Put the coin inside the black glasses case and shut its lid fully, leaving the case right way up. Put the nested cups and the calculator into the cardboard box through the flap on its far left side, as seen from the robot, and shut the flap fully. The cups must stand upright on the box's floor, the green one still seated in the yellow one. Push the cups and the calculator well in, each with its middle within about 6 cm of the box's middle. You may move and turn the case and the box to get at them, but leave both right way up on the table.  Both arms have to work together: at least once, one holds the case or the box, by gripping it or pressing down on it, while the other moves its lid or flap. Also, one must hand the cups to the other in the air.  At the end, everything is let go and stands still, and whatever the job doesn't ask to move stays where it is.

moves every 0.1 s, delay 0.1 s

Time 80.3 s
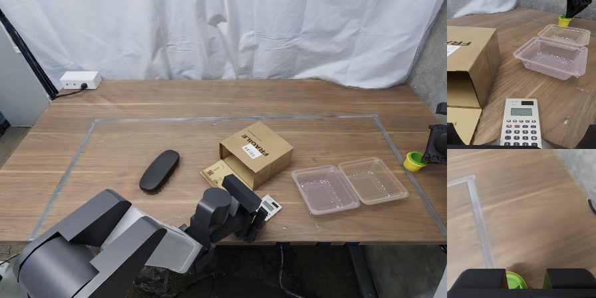C547 R654654377524574563593500464009 L524661338572537559563500423051

R475464485500492500500 L480465487
R463468476498489501500 L472466481
R456465475499487500500 L468474479501499500500
R453464481502485499500 L466485477
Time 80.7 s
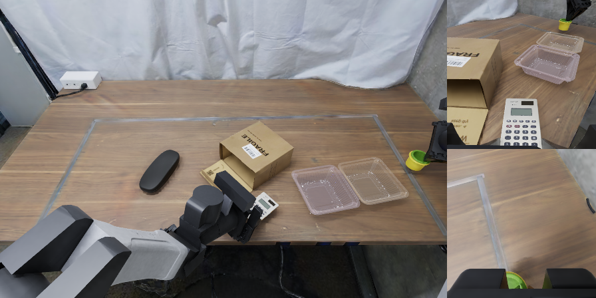C547 R649648372521576562595499468009 L519651334572535560564501423051

R464474488503488499500 L476494481
R464481490503489500500 L476493493499501500500
R463486490503489499500 L473491503
R457487486502489500500 L466491507500500498500
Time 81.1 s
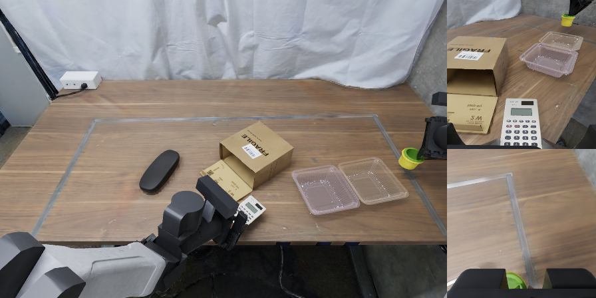C547 R637641367515576564598500478009 L510649330570535561565501424051

R465484492503490499500 L475491504
R464481496505490498500 L483492510501503498500
R463482494505491498500 L487494518501503498500
R456487488504490499500 L485495527502503498500
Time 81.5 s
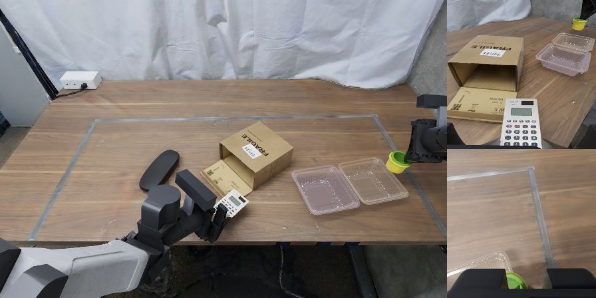C547 R626640364509576564599500486009 L500649334569534564568500426051

R465488492504492499500 L488494525502502498500
R465488494504492499500 L491491527504503497500
R464488493505492499500 L493489530505503497500
R457489489504491499500 L491489538505503496500
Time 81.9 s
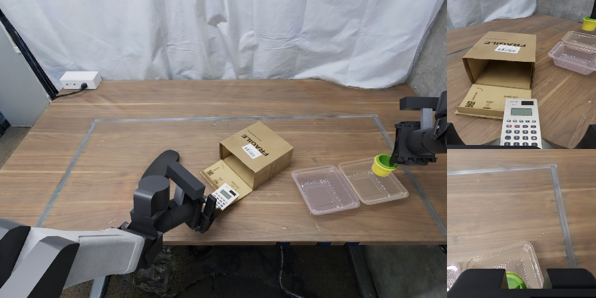C547 R615639361504577564600500494009 L495651341569535564568499427051

R465489491504493499500 L492488531505502497500
R465488493504493499500 L492487531505502497500
R465489492504493499500 L492487531505502497500
R459492488503492500500 L489489539505502497500
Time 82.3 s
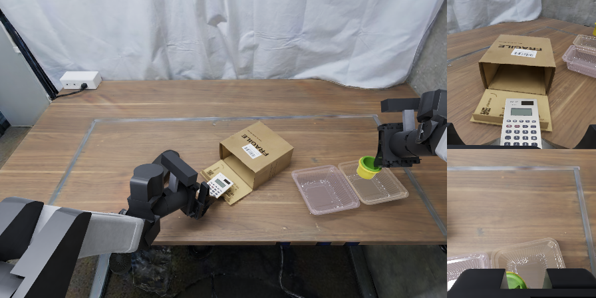C547 R603637359498576565600500503009 L492651351569532565569499427051

R468492490503494500500 L489489531505501497500
R466492491503494500500 L495489518504502498500
R465492490503495500500 L501488506504503498500
R459493486503494500500 L503488504503503499500
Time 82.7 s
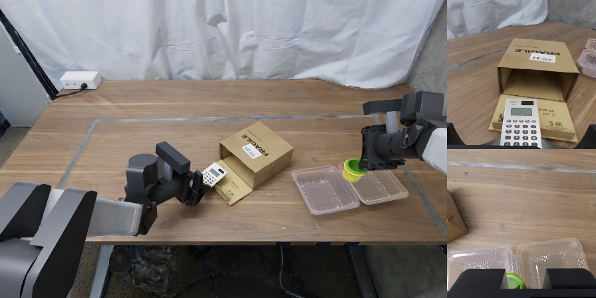C547 R590636356493576565599500511009 L488651359569530566570499428051

R467493489503495500500 L503489505503502499500
R467492490503495500500 L503489505503502499500
R467493490503495500500 L502490504503502499500
R461494486502495500500 L502493503
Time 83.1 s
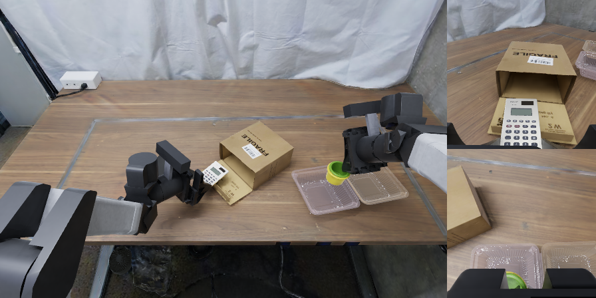C547 R580635354488576564598500518009 L489650359570529566569500427051

R468495488502496500500 L500496501
R467495488502495501500 L499497501
R467495486502496501500 L499498501
R462496484502495500500 L499498501
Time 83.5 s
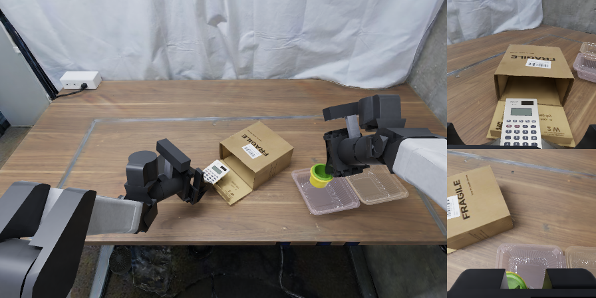C547 R568633351483575564597500525009 L490649359571528565567500426051

R469496487502496500500 L499498501
R467495488502495501500 L499498501
R468496487502496501500 L499499501
R463496485501495500500
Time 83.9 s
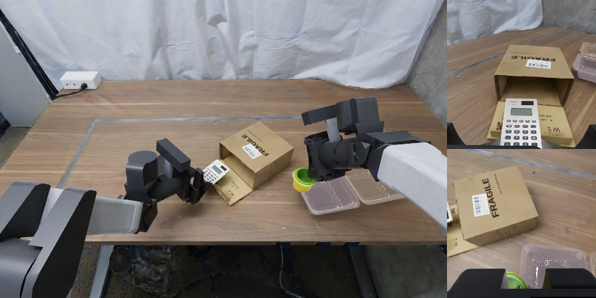C547 R556632348479575563595500532009 L490649360571528565567500426051

R470496486501496500500
R469496486501496501500
R469495486501496501500
R466494485501496501500
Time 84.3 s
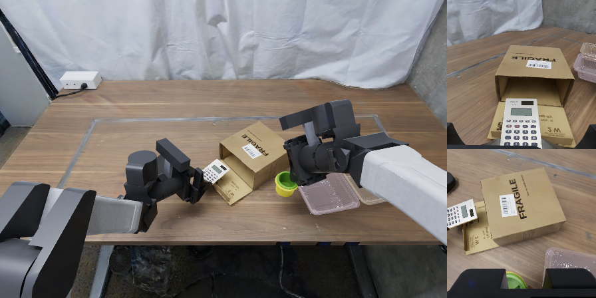C547 R545632346475575561592500539009 L489649360571527565567500426051

R470494486501496501500
R474493488502497501500
R481493491502498501500
R483492492
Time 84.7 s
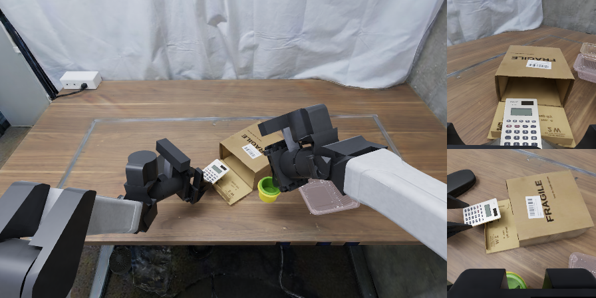C547 R534632342471575559589500545009 L489649360571527565567500426051

R484492493502499501500
R485492494502498501500
R489491496
R491492497
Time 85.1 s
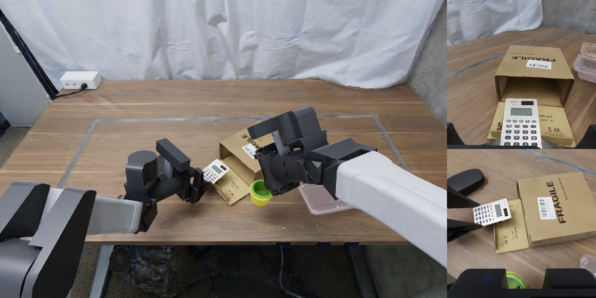C547 R529632340469575558588500547009 L489649360571527565567500426051

R491493497501499501500
R491494497
R490494497
R493496497
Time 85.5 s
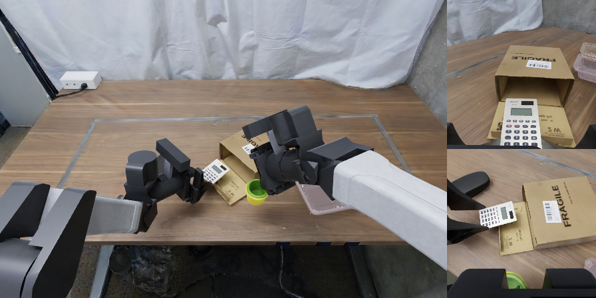C547 R526630340468574559588500548009 L489649360571527565567500426051

R496499497
R499501497
R500501498
hold
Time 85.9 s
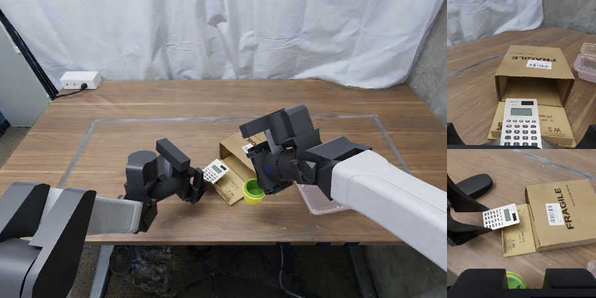C547 R525630340468574559588500548009 L489649360571527565568500426051

hold
R499501498
hold
hold
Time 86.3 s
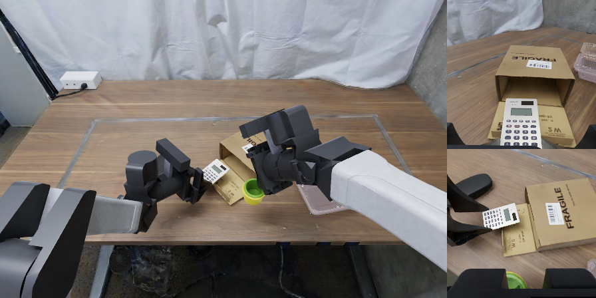C547 R525630339468574559588500548009 L489649360571527565568500426051

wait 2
L509501506499499500500
L519502512
L525504519499498500500
L530512518497499499500
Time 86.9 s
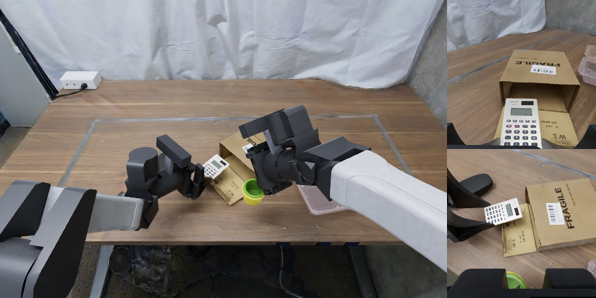C547 R525630339468574559588500548009 L491646363569525567569503428051

L530519516495499499500
L527520517495499500500
L526517519496499500500
L526515519496499500500
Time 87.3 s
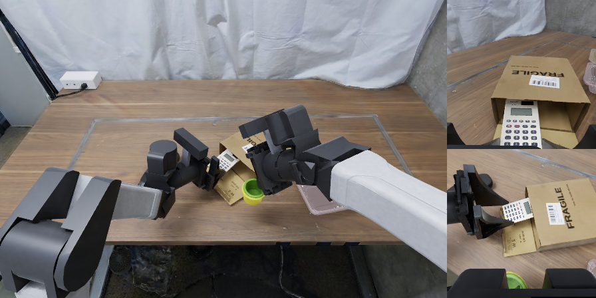C547 R525630339468574559588500548009 L499648370570525567569503428051

L525519516495499500500
L524524513493500500500
L521529509492500501500
L519530507492500501500
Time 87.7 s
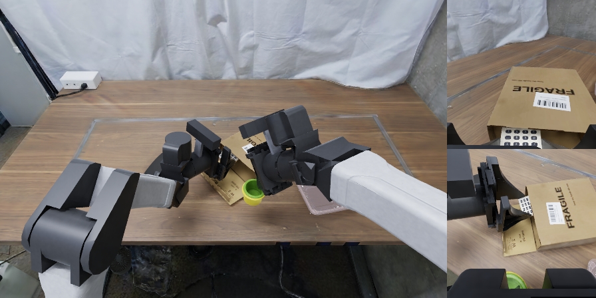C547 R525630339468574559588500548009 L506647378570522568569504428051

L514527502492500501500
L513527500493500501500
L512526499493501501500
L513526500493501501500
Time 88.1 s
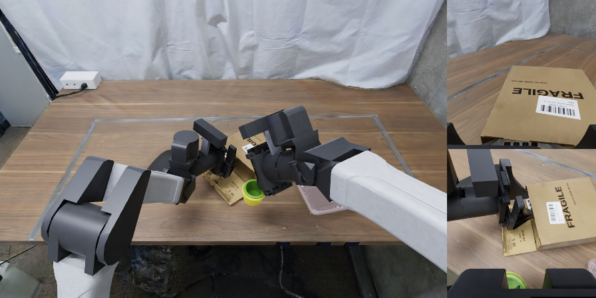C547 R525630339468575558588500548009 L509650381569523569570504429051

L511524497493501501500
L510524496493501501500
L510525495494501501500
L510525495494501501500
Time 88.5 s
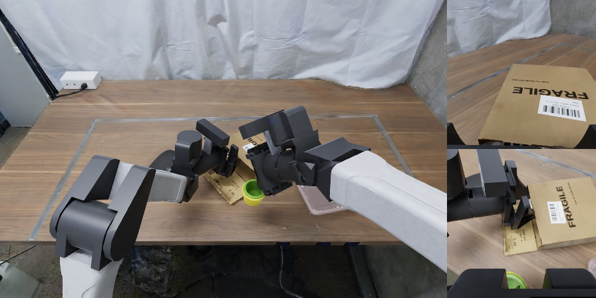C547 R525630339468575558588500548009 L510652383569523569570503429051

L510527494494501501500
L510526495494501500500
L509522496495501500500
L508518496496501500500
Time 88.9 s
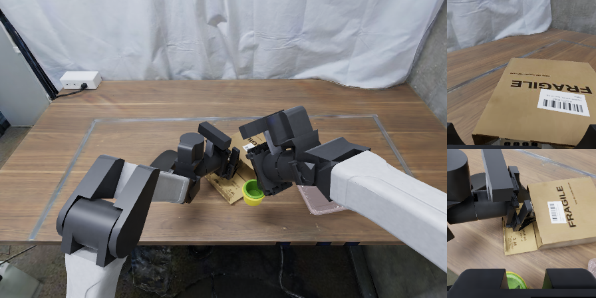C547 R525630339468575558588500548009 L511656383568525568570502429051

L508514495496502500500
L508513495497502500500
L508513495497502500500
L507514495496501500500
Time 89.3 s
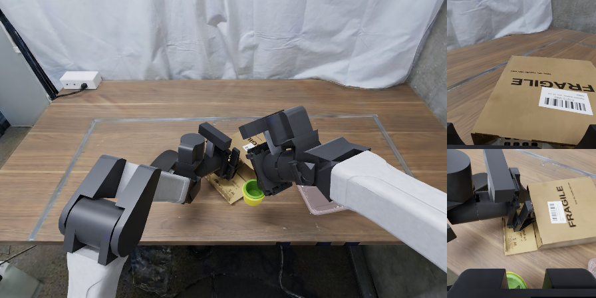C547 R525630339468575558588500548009 L511656383568525568570502429051

L507512495497501500500
L505509496
L502504498
hold
